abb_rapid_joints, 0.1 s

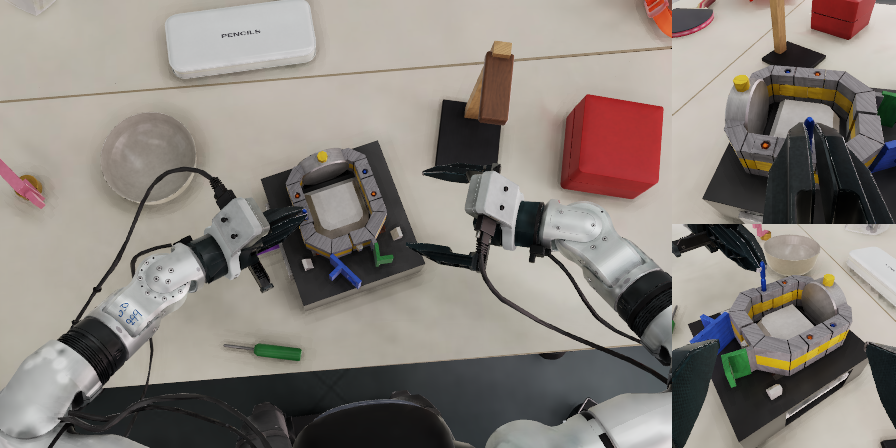R joints -65 -89 77 -7 80 -14 41, 290 -102 152, 33 89 -32, 93 -36 -1, 82. L joints -75 75 -89 -11 -76 -13 -17, 307 42 127, 39 -87 -30, -91 -41 0, 5. Camera 93 22 938, 24 -3 -97, -12 -99 0
T_ROB_R: MoveAbsJ [-65.2,-88.9,76.5,-7.3,79.5,-14.0,40.7], vmax, fine, tool0;
T_ROB_R: g_MoveTo 82.3;
T_ROB_L: MoveAbsJ [-74.9,75.2,-89.1,-10.8,-75.7,-13.3,-16.6], vmax, fine, tool0;
T_ROB_L: g_MoveTo 4.6;

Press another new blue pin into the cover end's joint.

T_ROB_R: g_MoveTo 82.6;
T_ROB_L: MoveAbsJ [-74.8,75.0,-89.3,-10.7,-75.8,-13.3,-16.5], vmax, fine, tool0;
T_ROB_L: g_MoveTo 0.0;
